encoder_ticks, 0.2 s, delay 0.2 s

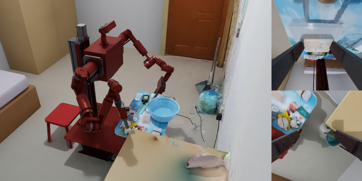R joints 156 -49 -105 -113 78 140 11, 323 -405 235, 23 5 -97, 60 -79 10, 94. L joints -131 -89 144 -72 -56 107 -69, 351 199 45, -41 -10 -91, 24 -97 0, 58. Camera 784 -1473 1279, -28 78 -56, 94 34 0
3825,1494,848,759,2940,3641,2174,94,557,1037,3684,1228,1406,3265,1263,58

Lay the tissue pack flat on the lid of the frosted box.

3825,1494,848,759,2940,3641,2174,94,558,1036,3688,1234,1410,3262,1264,78
